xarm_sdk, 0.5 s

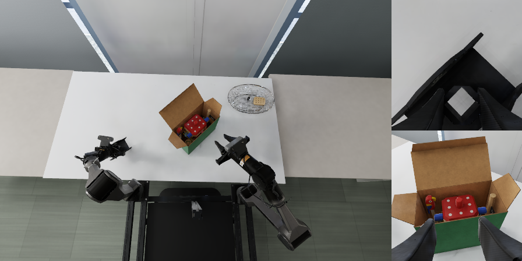R 210 -124 378, 68 57 -46, 64 -77 -1, 43. L 227 435 74, 46 -12 -88, -16 -99 5, 34. Camera 0 0 1108, 32 -2 -95, 3 -100 3
right.set_servo_cartesian([209.7, -124.1, 377.6, -178.7, -62.6, 38.3])
right.set_gripper_position(366)
left.set_servo_cartesian([226.7, 434.7, 74.2, 176.5, -28.4, -7.6])
left.set_gripper_position(287)

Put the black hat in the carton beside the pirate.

right.set_servo_cartesian([208.2, -126.5, 370.7, -179.0, -60.8, 38.5])
right.set_gripper_position(375)
left.set_servo_cartesian([238.9, 337.6, 173.0, 184.4, -32.3, -17.0])
left.set_gripper_position(225)
